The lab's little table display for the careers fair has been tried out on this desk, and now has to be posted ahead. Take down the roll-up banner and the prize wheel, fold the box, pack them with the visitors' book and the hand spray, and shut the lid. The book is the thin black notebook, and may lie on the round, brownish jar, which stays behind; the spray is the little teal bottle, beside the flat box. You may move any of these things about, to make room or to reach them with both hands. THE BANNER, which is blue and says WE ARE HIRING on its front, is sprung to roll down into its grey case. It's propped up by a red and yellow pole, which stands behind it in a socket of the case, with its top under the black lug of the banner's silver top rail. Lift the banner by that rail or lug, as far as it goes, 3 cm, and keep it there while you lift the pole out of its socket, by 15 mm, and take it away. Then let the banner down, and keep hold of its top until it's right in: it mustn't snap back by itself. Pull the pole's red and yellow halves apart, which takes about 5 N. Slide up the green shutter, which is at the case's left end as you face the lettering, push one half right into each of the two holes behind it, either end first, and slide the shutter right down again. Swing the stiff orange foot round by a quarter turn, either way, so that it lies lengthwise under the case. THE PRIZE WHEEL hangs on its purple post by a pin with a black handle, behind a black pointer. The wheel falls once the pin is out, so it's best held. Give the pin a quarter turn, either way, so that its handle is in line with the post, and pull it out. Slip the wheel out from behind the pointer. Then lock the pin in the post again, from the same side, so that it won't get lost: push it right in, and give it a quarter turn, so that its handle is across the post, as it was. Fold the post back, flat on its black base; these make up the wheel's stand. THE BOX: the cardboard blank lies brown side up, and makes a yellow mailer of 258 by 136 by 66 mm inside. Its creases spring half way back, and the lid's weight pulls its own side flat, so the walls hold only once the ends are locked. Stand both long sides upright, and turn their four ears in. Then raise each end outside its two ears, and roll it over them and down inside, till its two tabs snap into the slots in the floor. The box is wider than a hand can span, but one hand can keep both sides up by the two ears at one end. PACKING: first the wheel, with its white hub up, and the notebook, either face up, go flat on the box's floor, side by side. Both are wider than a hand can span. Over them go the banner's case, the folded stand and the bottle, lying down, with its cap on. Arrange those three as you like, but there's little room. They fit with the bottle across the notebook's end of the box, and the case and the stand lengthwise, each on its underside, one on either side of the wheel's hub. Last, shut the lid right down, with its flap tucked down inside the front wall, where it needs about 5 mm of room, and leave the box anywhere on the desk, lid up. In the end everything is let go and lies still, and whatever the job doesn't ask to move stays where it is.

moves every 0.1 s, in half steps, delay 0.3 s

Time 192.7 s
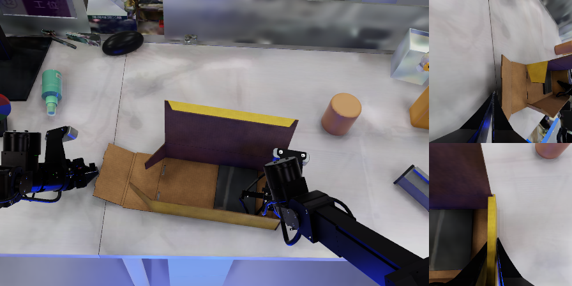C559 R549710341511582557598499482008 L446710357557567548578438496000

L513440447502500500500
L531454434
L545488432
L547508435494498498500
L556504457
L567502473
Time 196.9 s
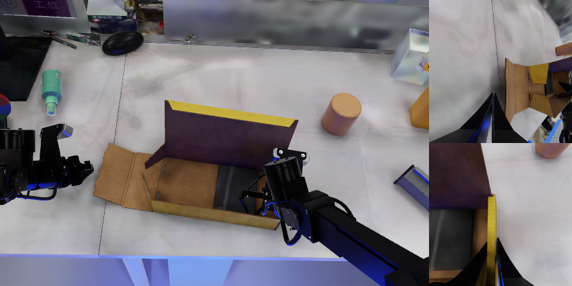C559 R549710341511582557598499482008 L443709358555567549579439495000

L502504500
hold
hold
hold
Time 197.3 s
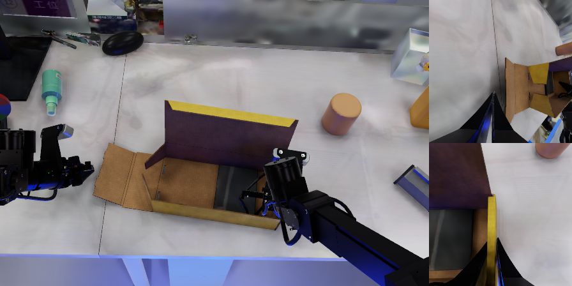C559 R549710341511582557598499482008 L443710358556567549579439495000

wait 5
L514504497500498502500
L526510497
L532512496500498504500
L528512501
L538514498500498506500
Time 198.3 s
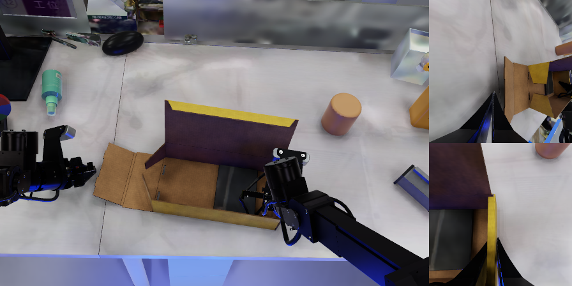C559 R549710341511582557598499482008 L445711358556567548578438495000

L542512496500500508500
L536508496500498508500
L522508499500496506500
L516508499
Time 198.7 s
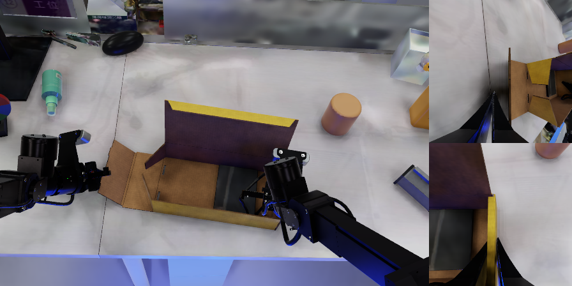C559 R549710341511582557598499482008 L452713357554569548580440494000

L514504501
L514502499
L512502499
L512502501
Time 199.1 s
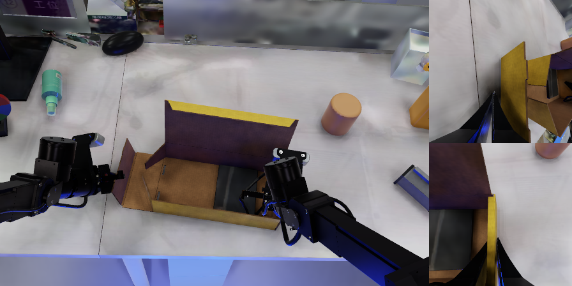C559 R549710341511582557598499482008 L457714356553570549581442494000

L512502501
L510502501
L504500502
hold
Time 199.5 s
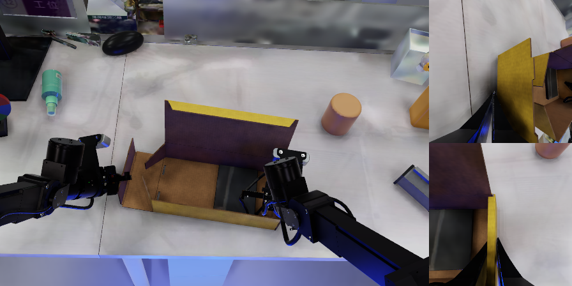C559 R549710341511582557598499482008 L460714356552570549582442495000

hold
hold
hold
hold
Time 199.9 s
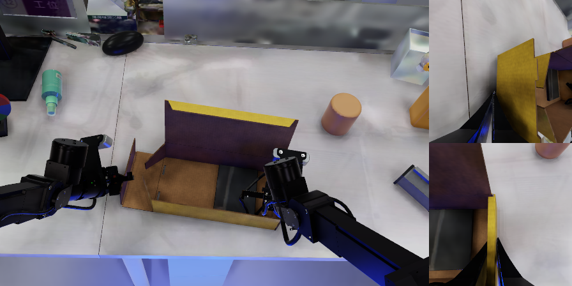C559 R549710341511582557598499482008 L461714356551571549582443496000

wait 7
L506500500500502496500
L508498500500502494500
L510496497499502490500
L512494495497504488500
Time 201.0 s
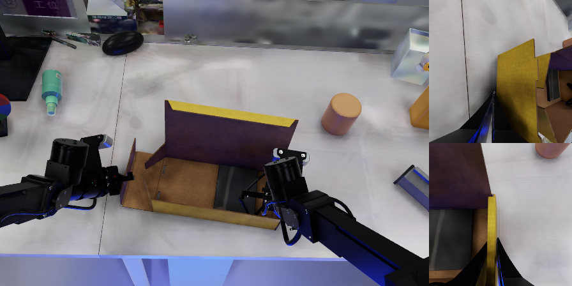C559 R549710341511582557598499482008 L461714356551571550583444496000

L514488495497504482500
L516484493497504480500
L518480493497506476500
R498502496 L520478491497506474500
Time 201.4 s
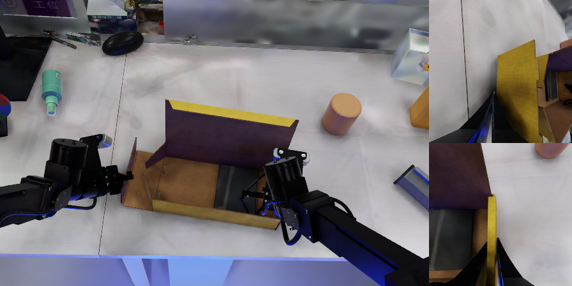C559 R550710341511581557598499482008 L461714356552569550581441496000

R498502496 L518482491497506480500
R496502496 L514490491497506488500
R496502496
R498502496 L494500500
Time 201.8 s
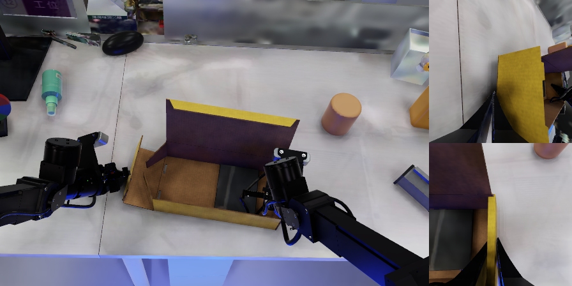C559 R550710341512581557598499481008 L463711356561562549573432496000

R496502498 L492502502
R498502498 L492502502
R498502496 L494502502
R496502496 L494502502
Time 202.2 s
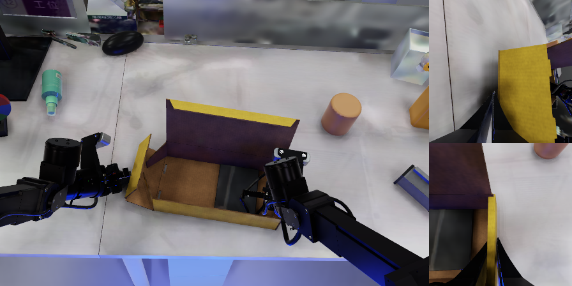C559 R550710341512581557598499481008 L465711355564560547570429495000

R496502498 L494502500
R496502498 L496502500
R498502496
R498502496
R496502498
R498500498 L508496504498500496500
R500500500500500500493 L520492507497500490500
L530480504497502480500
L538472498497502474500
L534464496499504478516
L524464495499504488516
L522466495502504494530
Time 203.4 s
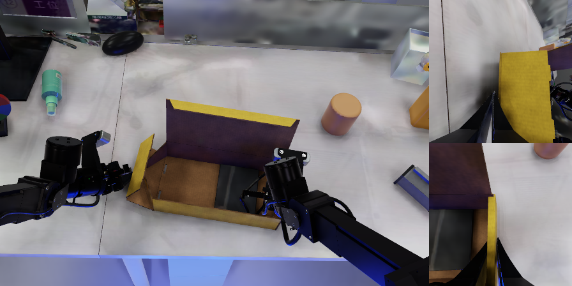C559 R550710341512581557598499481008 L467709356567558547566425498000

L528466495502504496520
L522478497502504498535
L512486499500502498526
L506492502500502498515
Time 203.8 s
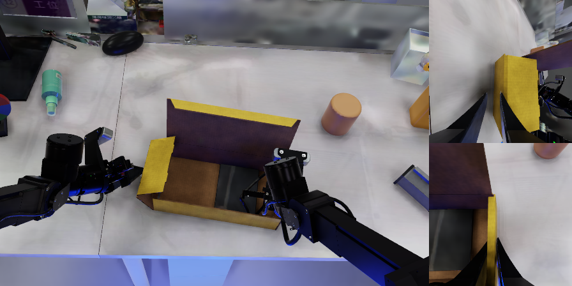C559 R550710341512581557598499481008 L471704355570554547562421498027

L506496500
L506498500
L504498500
L504498500
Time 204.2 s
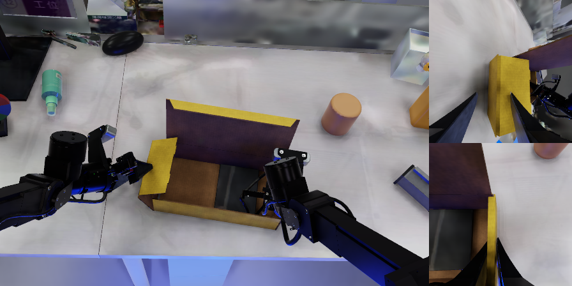C559 R550710341512581557598499481008 L472702355571553546561421497057

L516496497
L528492497
L536492496
L534494498
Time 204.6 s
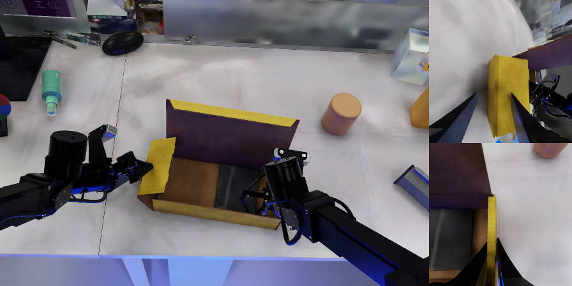C559 R550710341512581557598499481008 L473702355571553546561421497057

L532496500502496506500
L528500501503496512500
L524502503505498522500
L518504505506500530500
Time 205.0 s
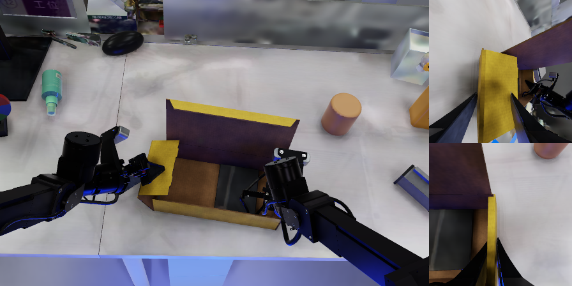C559 R550710341512581557598499481008 L480701354572553545561421497057

L512508505506500538500
L508510508506500542500
L505514510508500544500
L501518512508498546500
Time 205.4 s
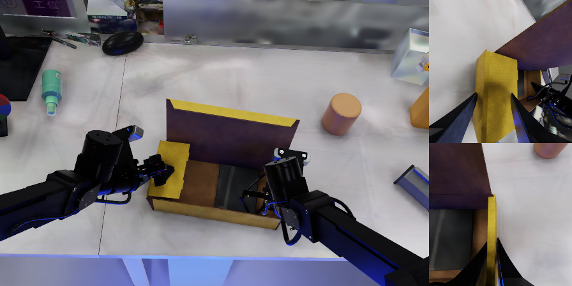C559 R550710341512581557598499481008 L483701354562562547572431496057

L495522510508498548492
L492524508506498548492
L488526505506498548489
L486526503506498548493
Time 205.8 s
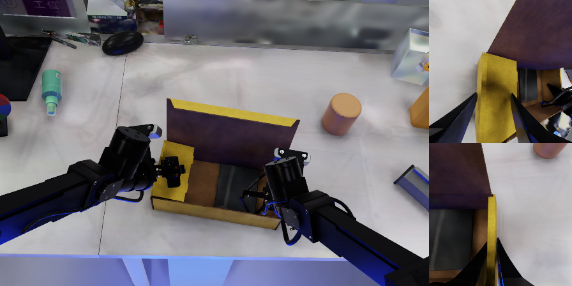C559 R550710341512581557598499481008 L485702355548573549585448493058

L482524501504498546484
L480524501504498542486
L482520499502498532492
L484518499501500518488
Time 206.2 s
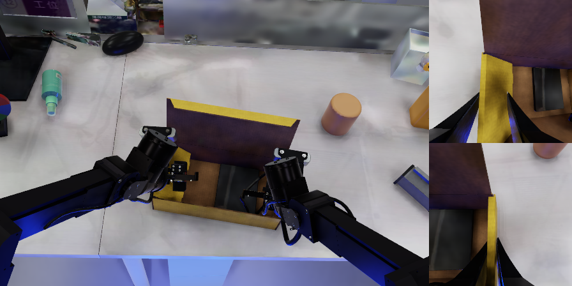C559 R550710341512581557598499481008 L485705356524581553597477491043

L482516499499500510489
L482516499498500504493
L486514499498500504490
L488510499498500504491
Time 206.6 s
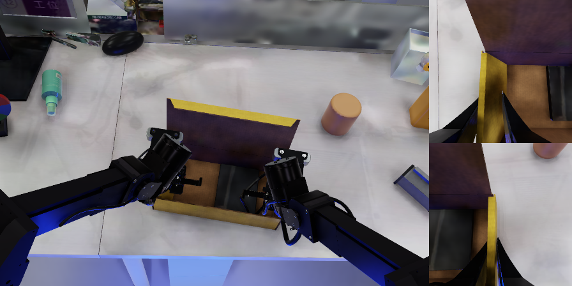C559 R550710341512581557598499481008 L483706357511583555599493492029

L490508499500500504494
L494506498
L494506498
L492506498
